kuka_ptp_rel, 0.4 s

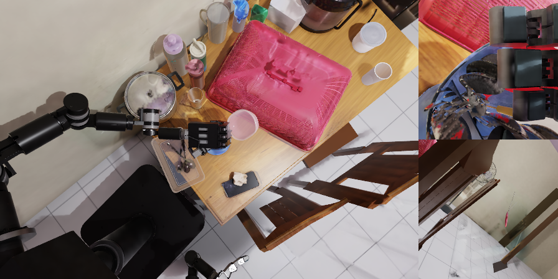R joints 96 -74 -122 -49 87 -127 -9, 342 -470 185, 93 -1 -35, 2 100 1, 114, tips -112 -40 144, -162 -174 130, -136 -195 131, -110 -215 123. L joints -148 -70 -1 39 -62 30 -166, 632 9 152, 30 8 -95, 94 -20 28, 0, tips -114 76 121, -94 92 109, -58 90 92, -33 107 98. Camera 507 -60 1286, 8 8 -99, 69 -72 0

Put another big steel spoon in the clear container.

L: PTP_REL {A1 2.86, A2 3.49, A3 -7.03, A4 10.71, A5 -8.72, A6 -5.16, A7 16.09}
L: SET_middle({middle_x 1.7, middle_y -1.1, middle_z 5.3})
